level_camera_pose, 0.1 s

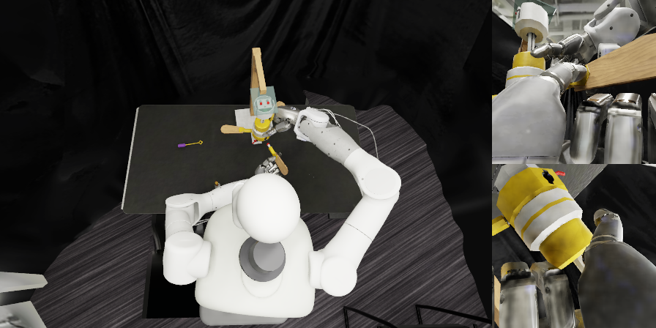R 84 985 538, -68 72 -14, 18 -2 -98, 91, tips -55 -50 201, -53 -156 200, -17 -80 100, 3 -81 93, 21 -87 83. L 135 1038 420, 28 -92 28, 85 38 37, 5, tips -29 96 191, -30 109 193, -13 80 100, 8 81 93, 26 87 83. Camera 1275, 1 94 35, 100 -1 0
R521746384432572486518498402091t500500500i500500500m500500500r500500500l500500500 L534760355528408528585538537005t500500500i500500500m500500500r500500500l500500500

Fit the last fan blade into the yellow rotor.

R521748384432572486518498402094t500499500 L534760355528408528585538537000t500499500
